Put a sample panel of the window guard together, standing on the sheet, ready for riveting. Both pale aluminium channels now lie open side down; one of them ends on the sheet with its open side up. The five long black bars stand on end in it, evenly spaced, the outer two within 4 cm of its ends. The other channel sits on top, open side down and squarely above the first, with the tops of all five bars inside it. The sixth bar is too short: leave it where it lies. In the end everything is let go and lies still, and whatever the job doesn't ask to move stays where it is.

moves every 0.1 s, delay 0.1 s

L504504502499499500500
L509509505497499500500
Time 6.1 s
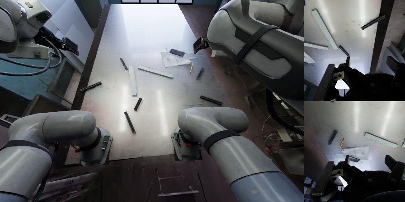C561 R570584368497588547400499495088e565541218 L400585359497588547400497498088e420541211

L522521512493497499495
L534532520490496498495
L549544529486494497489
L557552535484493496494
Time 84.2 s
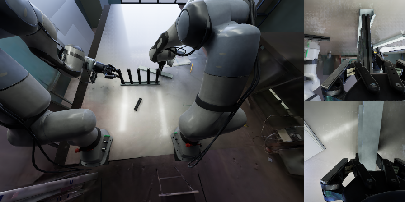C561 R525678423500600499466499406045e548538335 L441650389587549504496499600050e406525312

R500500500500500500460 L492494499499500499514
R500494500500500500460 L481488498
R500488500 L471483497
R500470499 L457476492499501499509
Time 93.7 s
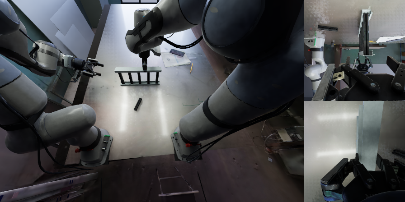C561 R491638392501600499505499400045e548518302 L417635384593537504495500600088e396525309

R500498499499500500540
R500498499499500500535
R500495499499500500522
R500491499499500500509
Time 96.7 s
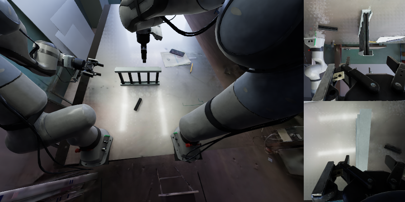C561 R490615392501600498505498400088e550516295 L417635384593537504495500600088e396525309

hold
hold
hold
hold
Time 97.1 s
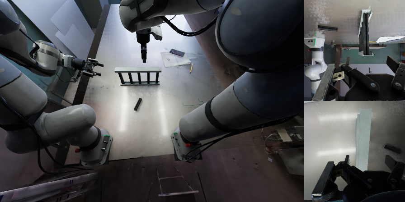C561 R490615392501600498505498400088e550516295 L417635384593537504495500600088e396525309

hold
hold
hold
hold
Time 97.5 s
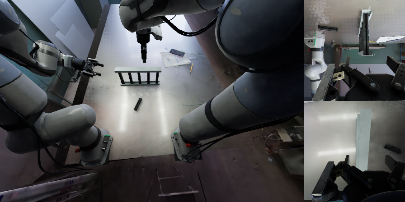C561 R490615392501600498505498400088e550516295 L417635384593537504495500600088e396525309

hold
hold
hold
hold
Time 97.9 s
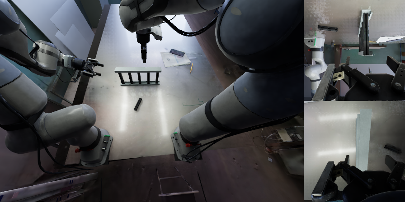C561 R490615392501600498505498400088e550516295 L417635384593537504495500600088e396525309

done
